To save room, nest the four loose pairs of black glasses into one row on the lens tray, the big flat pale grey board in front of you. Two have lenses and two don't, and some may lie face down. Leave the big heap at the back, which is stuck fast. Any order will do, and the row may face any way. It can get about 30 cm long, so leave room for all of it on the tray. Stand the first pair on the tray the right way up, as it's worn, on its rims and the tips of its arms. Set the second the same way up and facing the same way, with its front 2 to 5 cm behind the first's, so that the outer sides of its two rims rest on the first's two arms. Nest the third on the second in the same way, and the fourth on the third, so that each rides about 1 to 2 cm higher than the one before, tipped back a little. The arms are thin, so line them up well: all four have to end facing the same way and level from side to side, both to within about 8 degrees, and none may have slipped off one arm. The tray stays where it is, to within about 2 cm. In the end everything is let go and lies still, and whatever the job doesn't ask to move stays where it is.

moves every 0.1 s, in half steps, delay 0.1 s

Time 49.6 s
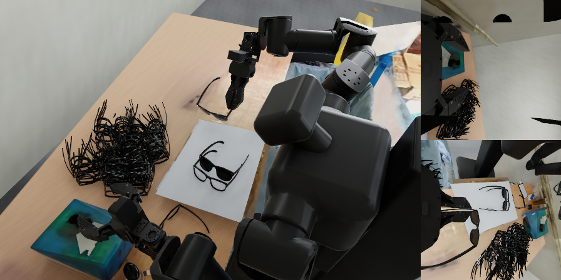C551 R519707456475583451417507555006e621649466 L417687349418526551554503584108e528718286

R512480436474500526495
R513488434473500524495
R514492431475500523495
R515498428476500521495e539510458
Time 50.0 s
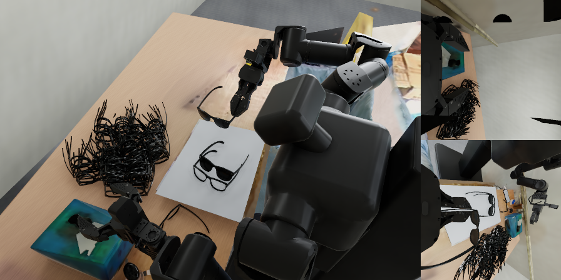C551 R521703443460567437416501554006e632655457 L417687349418526551554503584108e528718286

R515500428475500517495e532504463
R518504429476500515495
R515504428476500515495
R515502428476500515495
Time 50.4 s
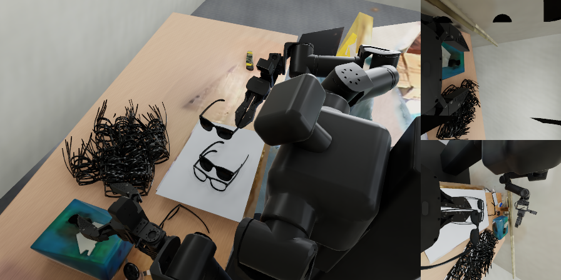C551 R524702428452549427416498554006e639658448 L417687349418526551554503584108e528718286

R515500428476502515495
R514500431476502515495
R513502438479502513495e513508475
R508504458486502508495e509502485
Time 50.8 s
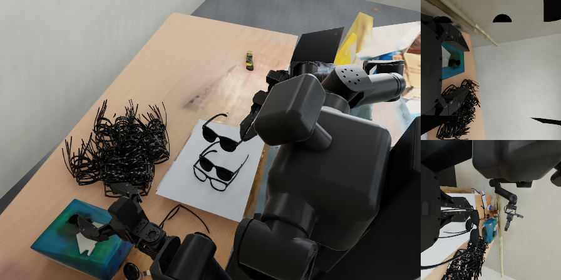C551 R527702414447530421416497555006e643662441 L417687349418526551554503584108e528718286

R507520475493500503495
R502528488496500502495
R500528494
R500522496498500501495
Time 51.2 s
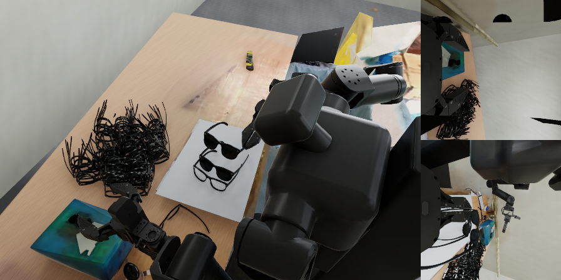C551 R528706410446525420417498555006e643663439 L417687349418526551554503584108e528718286

R500518496
R498516496498500501495
R498514496
R501514497
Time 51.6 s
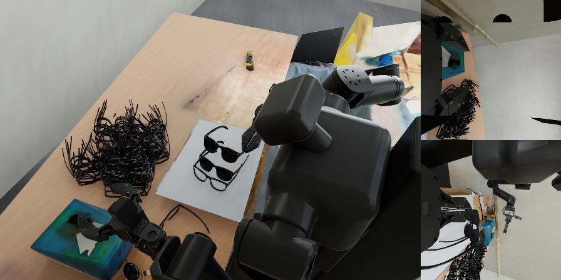C551 R528709409446523419417498555006e642665439 L417687349418526551554503584108e528718286

R501514497498500501495
R499510498
R499504498
hold
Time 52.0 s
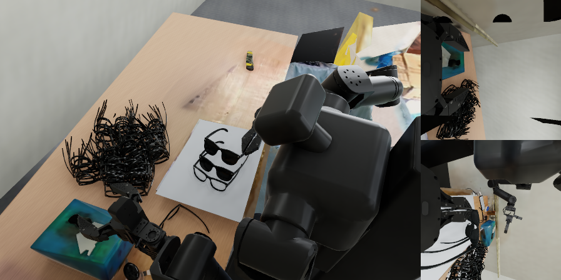C551 R528711408446522419417498555006e642667439 L417687349418526551554503584108e528718286

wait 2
R500512496
R503522492499502503495
R502518495
R501516497
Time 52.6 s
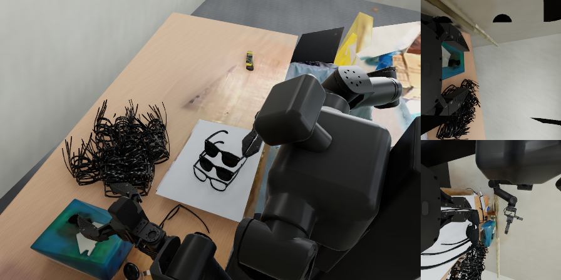C551 R529714407445522419417498556006e641668438 L417687349418526551554503584108e528718286

R498516501
R499518503
R498516501
R500516500
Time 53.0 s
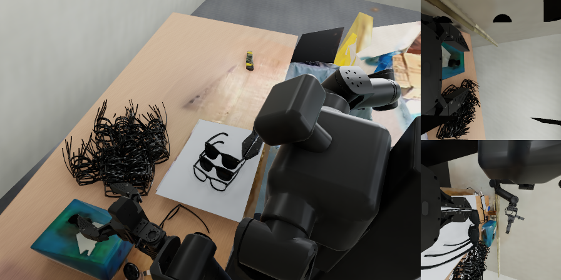C551 R529717407445522419417498556006e641670438 L417687349418526551554503584108e528718286

R500514500
R500512500
R500508500
hold
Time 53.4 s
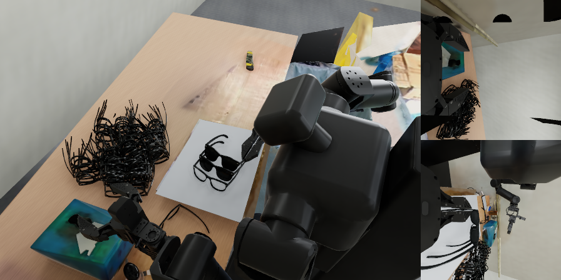C551 R529720407445522420417498556006e640671438 L417687349418526551554503584108e528718286

hold
hold
hold
R500500500500500500520
R500500500500500500520
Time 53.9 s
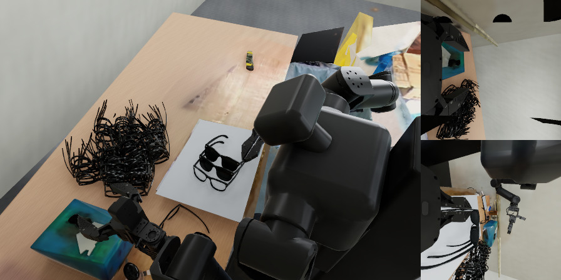C551 R529720407445522420417498556007e640672438 L417687349418526551554503584108e528718286

R500500500500500500516
R500500500500500500506
hold
hold
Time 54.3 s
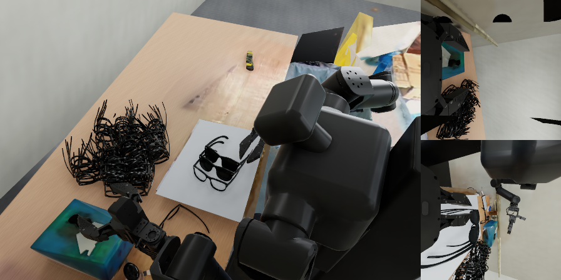C551 R529720407445522420417498556024e640671438 L417687349418526551554503584108e528718286

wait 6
R508482514
R515464526
R503450533505496496500
R488446529507492491500
R462454512511490489500
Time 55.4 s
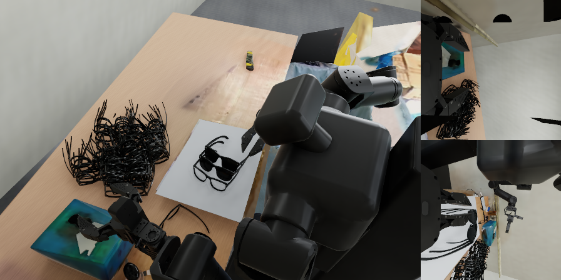C551 R530713411447523418416500555024e640667441 L417687349418526551554503584108e528718286

R444468495512488488500
R435474484513486490500
R432478479516488491500
R434482473517488493500e424462582
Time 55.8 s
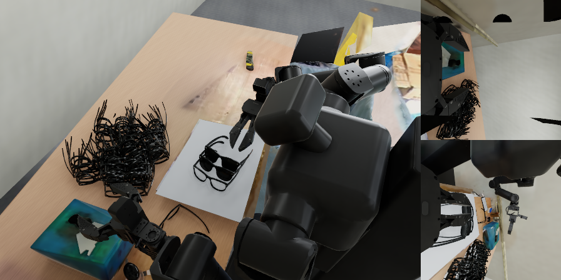C551 R519707410456534417413505549024e632661454 L417687349418526551554503584108e528718286

R437484470517490493500e413452582
R440496467518492492500
R441500462519492494500
R444508459518496492500
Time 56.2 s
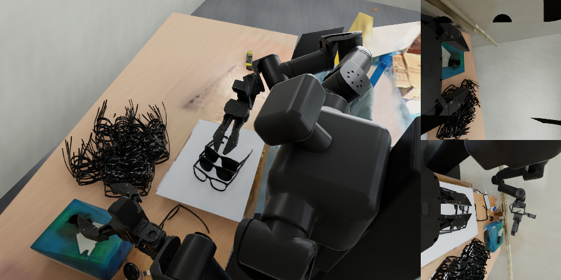C551 R505706404462546420411505545024e614652469 L417687349418526551554503584108e528718286

R449518456520498491500
R455524454520498491500
R455526454518498492500
R456528453519498494500
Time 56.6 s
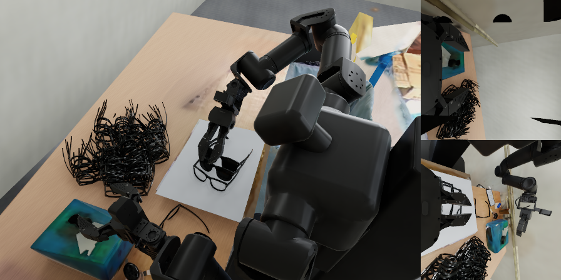C551 R494710396464558427411504546024e591638478 L417687349418526551554503584108e528718286

R453526455518500497500
R454524452517500499500e393478489
R454526452517500499500e397488483
R455524445515502500500
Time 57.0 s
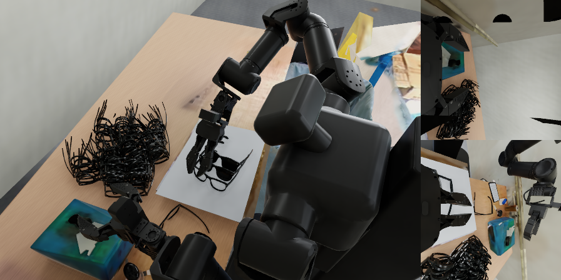C551 R484716387465568436412500548024e567630477 L417687349418526551554503584108e528718286

R455524445515502500500
R457524444515502500500
R455524445516502502500
R461524443514502503500e413512454
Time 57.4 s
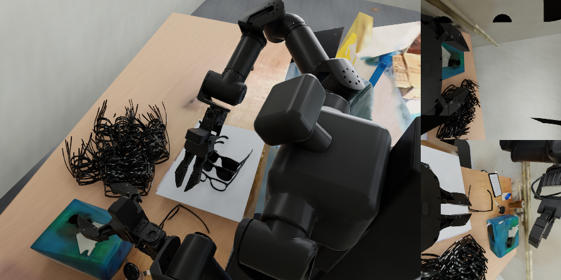C551 R475722378463575446414495551024e547627470 L417687349418526551554503584108e528718286

R464520446512504503500e427518455
R476512458507502501500
R482512467504500500500
R481514475
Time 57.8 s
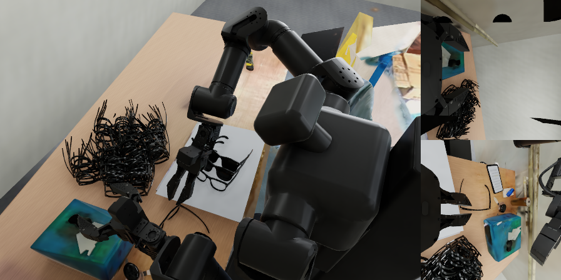C551 R469727370461579453416490553024e534629462 L417687349418526551554503584108e528718286

R485514474503500501500
R487510479
R490506481
R489504485
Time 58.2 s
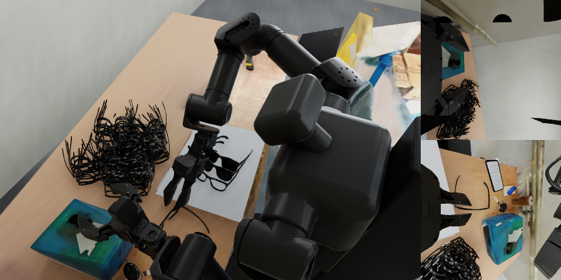C551 R466730366461580455416488553024e529631457 L417687349418526551554503584108e528718286

R489502483501500502500
R490504482
R490504482e490516491
R493502488
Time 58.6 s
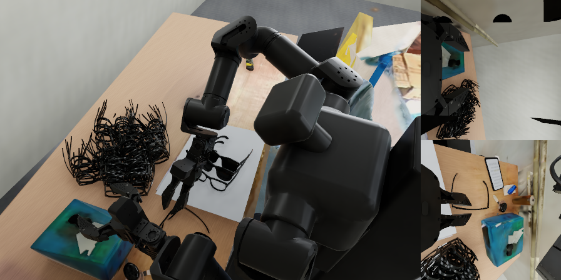C551 R465732364460581456416488553024e526632455 L417687349418526551554503584108e528718286

R496496491
R497494493
R495494493
R497494493
R497494493
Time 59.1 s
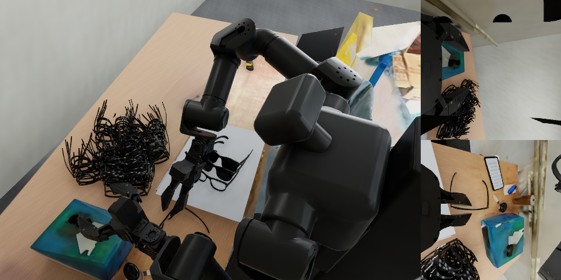C551 R464733364460580456416488553024e526634455 L417687349418526551554503584108e528718286

R498496496
hold
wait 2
R494516492
R489532483
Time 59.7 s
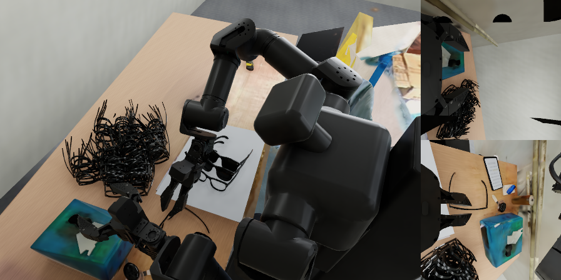C551 R464733363460580455416487553024e525634455 L417687349418526551554503584108e528718286

R492524486
R494524492
R490526491
R492528490
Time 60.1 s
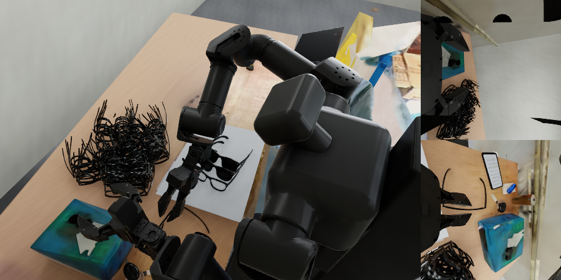C551 R461737360460580455416487553024e523638452 L417687349418526551554503584108e528718286

R493524494
R497520497
R499520498
R497520499e498524496
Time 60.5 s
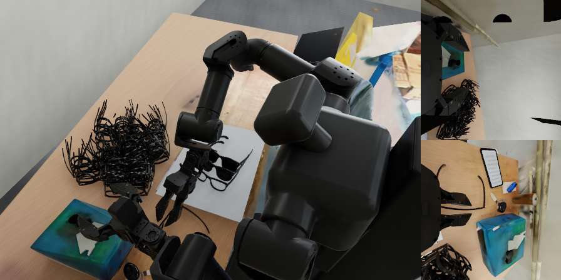C551 R460740357460580455416487553024e521641449 L417687349418526551554503584108e528718286

R497522499e499524498
R495514493
R497506497
hold
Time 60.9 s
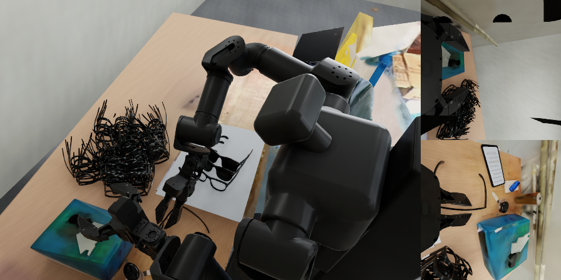C551 R459743357460580456416487553024e520644449 L417687349418526551554503584108e528718286

hold
hold
R499498498501500502476
R500500500501500502476
R500500500500500500484
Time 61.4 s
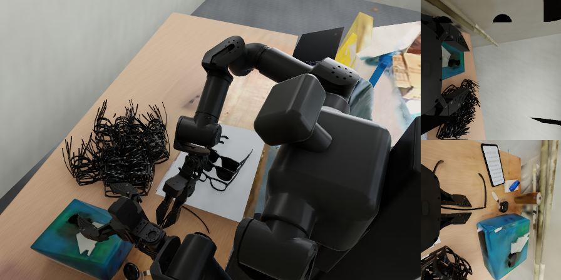C551 R459743357460580456416487553012e520644449 L417687349418526551554503584108e528718286

R500500500500500500494
R500500500500502500494
R500500500500502500494
hold
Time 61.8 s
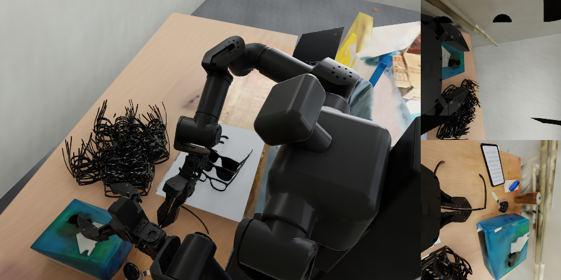C551 R459743357459580456416487553007e520644449 L417687349418526551554503584108e528718286

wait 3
R500482500
R498464501
R493440503
R494430502
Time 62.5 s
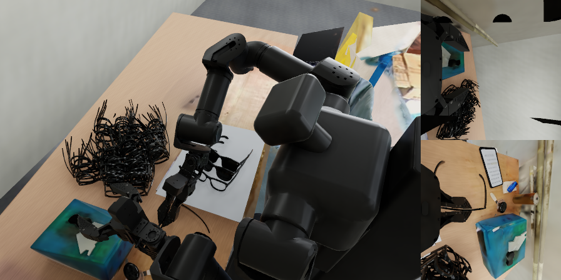C551 R460739357460580456416488553007e521641449 L417687349418526551554503584108e528718286

R495426504499492503494
R497426508497486503494e526474530
R500430520493478505494e541484546
R507436521487470505494
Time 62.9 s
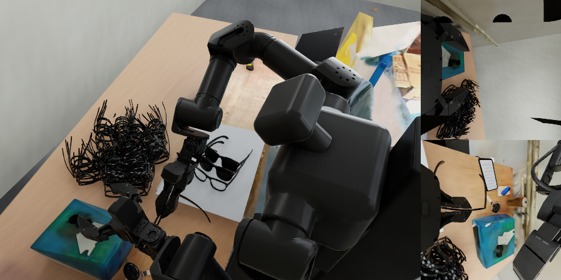C551 R460725358463579451412488546007e525634454 L417687349418526551554503584108e528718286

R511442532490468507494
R517446536492468506494
R523452540493468505494
R526454541493468505494
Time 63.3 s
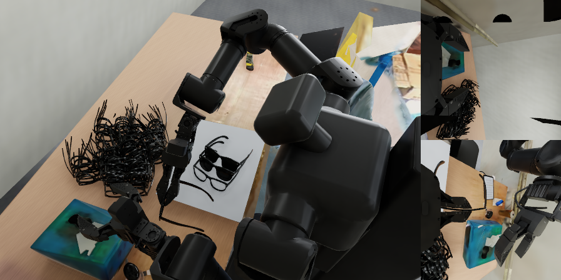C551 R464712362475573437404487523007e535631462 L417687349418526551554503584108e528718286

R527454543494470507494
R526456546496470506494
R528460547498470505494e541510526
R528460547497472508494e541514524
